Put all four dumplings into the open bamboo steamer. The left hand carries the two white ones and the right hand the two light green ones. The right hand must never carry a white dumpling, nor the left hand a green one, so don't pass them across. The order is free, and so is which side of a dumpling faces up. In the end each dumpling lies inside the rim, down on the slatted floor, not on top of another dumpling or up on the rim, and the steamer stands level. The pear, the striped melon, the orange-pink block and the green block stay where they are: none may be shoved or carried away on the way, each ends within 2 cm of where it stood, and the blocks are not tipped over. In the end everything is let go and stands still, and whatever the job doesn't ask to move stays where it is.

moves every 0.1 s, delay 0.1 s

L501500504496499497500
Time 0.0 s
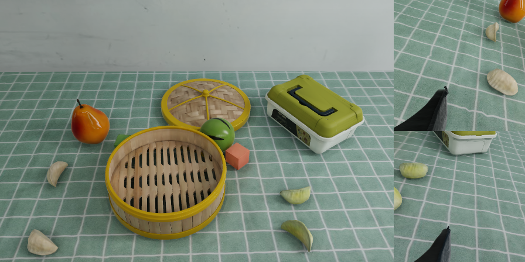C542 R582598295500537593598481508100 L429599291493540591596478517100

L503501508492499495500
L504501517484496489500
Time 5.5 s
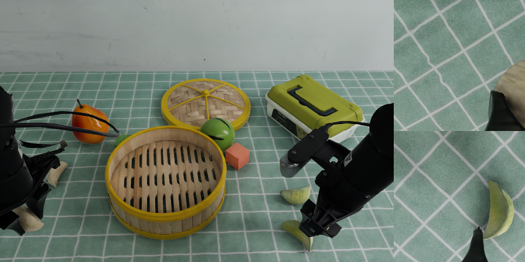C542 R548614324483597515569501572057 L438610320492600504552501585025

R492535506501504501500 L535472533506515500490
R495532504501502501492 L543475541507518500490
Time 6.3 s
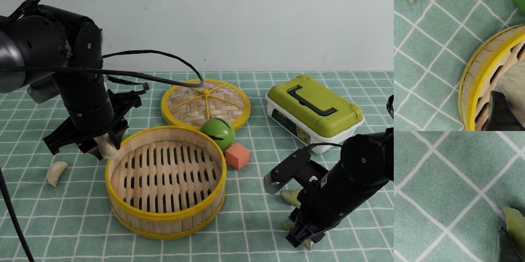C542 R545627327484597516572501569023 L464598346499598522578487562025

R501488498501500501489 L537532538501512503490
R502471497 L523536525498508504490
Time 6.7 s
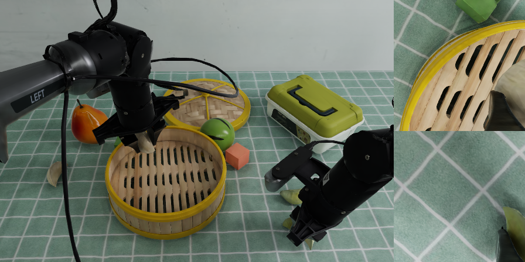C542 R545625326484597516572501569023 L477607359501597523585487551025

R505451497 L501533504498502503490
R504468498 L500526503
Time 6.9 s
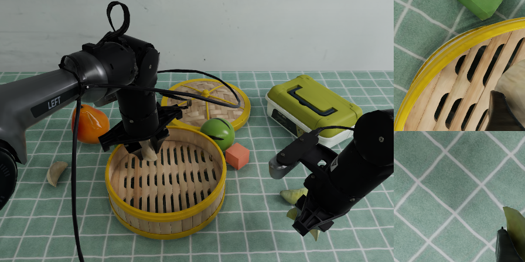C542 R545615325483597515572501569023 L478614359499598519586491550025

R504482499 L500521503
R504492500 L500515502
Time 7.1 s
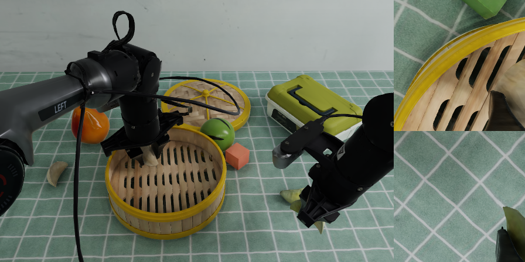C542 R545611325483597515572501570023 L478616359499598519586492550025

R503494501 L500510502
R503494501 L500507502
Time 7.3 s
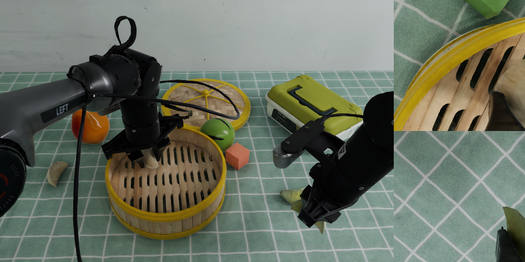C542 R545610325483598515572502570023 L478618359499598519586492550025

R503494502 L500507502
R502495502 L500507502
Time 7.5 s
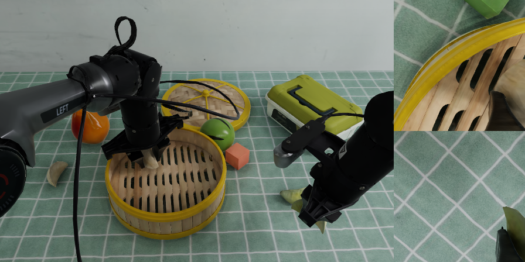C542 R545610325483597515572501570023 L478618359499598519586492549025

R501497501 L500507502
L499506501
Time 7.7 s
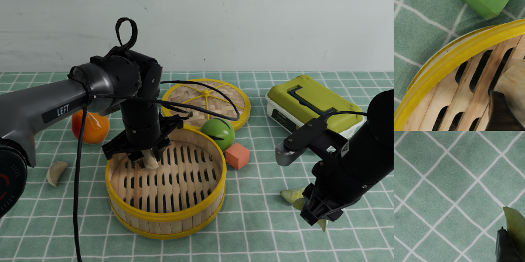C542 R546609325483597516572501569023 L478619360499598519587492549025

L500504500
L500501500
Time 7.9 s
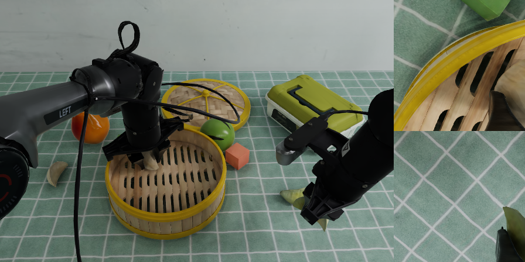C542 R546609325483597516572501569023 L478620360498598519587492549025

hold
hold
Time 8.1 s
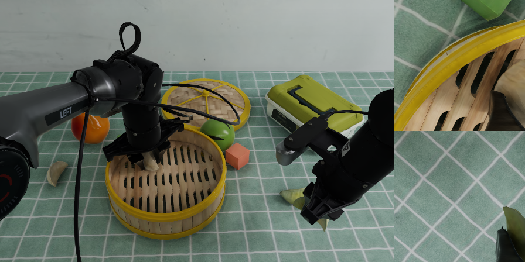C542 R546609325483597516572501569023 L478620360498598519587492548025

hold
L500500500500500500514
L500500500500500500514
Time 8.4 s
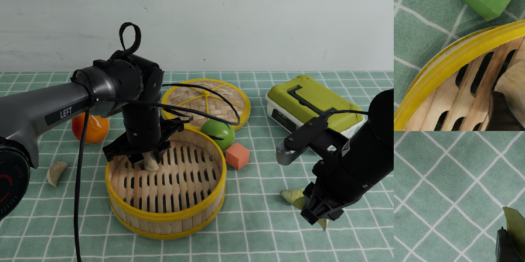C542 R546609325483597516572501569023 L478620360498598519587492548026

L500500500500500500510
hold
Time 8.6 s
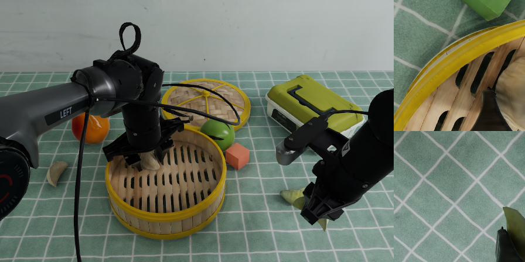C542 R546609325483597516572501569023 L478620360498598519587492548037

hold
hold
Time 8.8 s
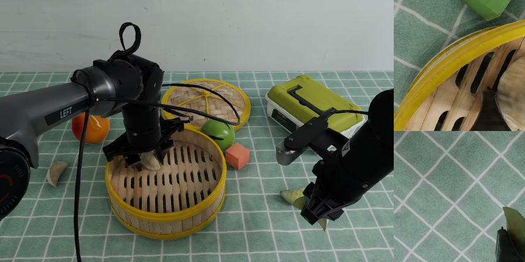C542 R546609325483597516572501569023 L478620360498598519587492548038

R493494505500498499490 L500497500
R486487510501497499490 L500494500
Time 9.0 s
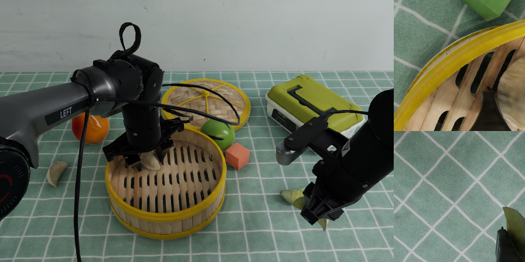C542 R546608325483597516572501569023 L478620360498598519587492548038

R471477520503493498490 L500481500501500499500
R458474526503490496490 L500467500502500499500
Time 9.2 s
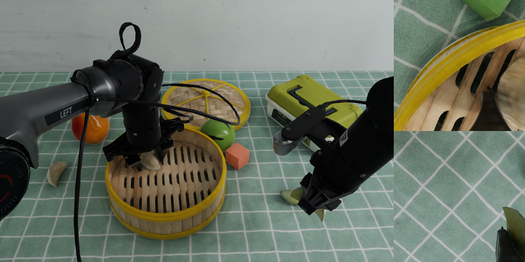C542 R544606327483597518572500570023 L478620360498598519587492548038

R448478532504488495490 L495452500505502498500
R444484535504488494490 L491442499508503497500
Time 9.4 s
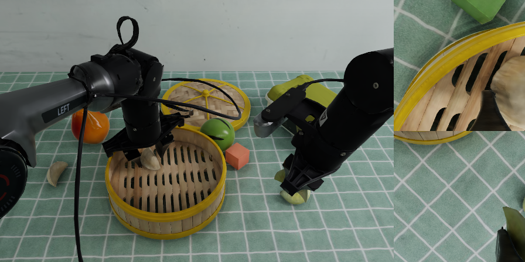C542 R536599333483596521567496574023 L478616360498598521587491548038

R443496536504488494490 L474444498508510499500
R443504536504489494490 L458451497506515502500
